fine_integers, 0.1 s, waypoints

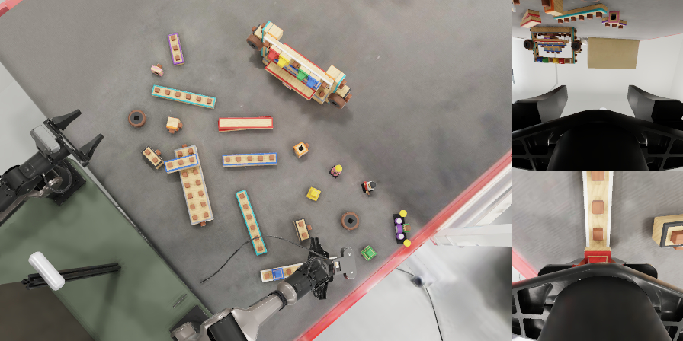R 399 -400 52, 15 -9 -98, 53 85 1, 30. L 182 304 171, 99 2 -13, -2 100 -4, 86. Camera 304 -226 1498, 10 10 -99, 74 -68 0
39851,-39988,5166,8158,28538,-625,3038,18220,30366,17091,-480,17046,-120,8580

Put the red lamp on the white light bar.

39736,-39750,4497,8091,28613,-629,1740,18224,30364,17096,-485,17044,-126,8580
